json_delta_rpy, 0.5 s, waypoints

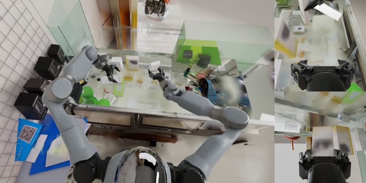R 697 -56 131, 83 43 -35, -44 90 5, 71. L 614 201 101, 2 -54 -84, -100 1 -3, 101. Camera 43 18 1038, 44 3 -90, 9 -100 1

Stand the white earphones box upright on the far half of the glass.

{"right": {"position": {"x": 50.9, "y": -40.0, "z": -2.5}, "rotation": {"roll": -2.8, "pitch": 5.7, "yaw": -15.8}, "grip": 0.64}, "left": {"position": {"x": 10.5, "y": 31.5, "z": -18.7}, "rotation": {"roll": 1.1, "pitch": 1.5, "yaw": 5.6}, "grip": 1.00}}
